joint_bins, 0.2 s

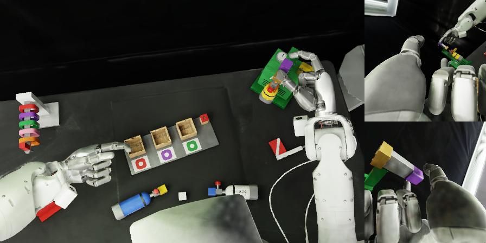R joints 11 -20 103 102 -93 0 0, 519 -305 289, 71 70 0, -70 71 0, 42, tips -55 -69 201, -53 -122 200, -27 -76 100, -7 -79 93, 14 -82 85. L joints 108 -55 -55 90 18 47 15, 385 144 230, -23 -86 46, 31 -52 -80, 56, tips -52 63 198, -51 129 199, -26 77 98, -6 78 94, 16 80 88. Camera 170 25 1028, 32 -6 -94, -18 -98 0

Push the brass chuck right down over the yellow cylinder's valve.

129 128 127 125 128 129 130 0 132 120 125 132 138 126 128 128 128 128 128 128 128 128 128 128 128 128 128 128 128 128 154 128 128 128 128 128 128 128 128 128 128 128 128 128 128 128
